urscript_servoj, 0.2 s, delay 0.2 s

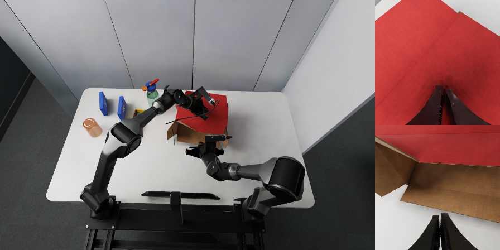R joints 63 85 -27 82 -34 -31, 254 -94 122, 75 23 -62, 11 -97 -22, 0. L joints -37 130 -114 -31 46 35, 419 -115 156, 23 -61 -76, -85 -51 15, 0. Camera -158 -40 978, 51 1 -86, 2 -100 0
servoj([1.0935, 1.4917, -0.4645, 1.4288, -0.6013, -0.5488]) # right
rq_move(255) # right
servoj([-0.6446, 2.2660, -1.9902, -0.5465, 0.8025, 0.6039]) # left
rq_move(255) # left

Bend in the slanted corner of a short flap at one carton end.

servoj([1.1312, 1.6051, -0.6382, 1.3965, -0.5871, -0.5422]) # right
servoj([-0.6452, 2.2790, -1.9711, -0.5434, 0.8009, 0.6072]) # left
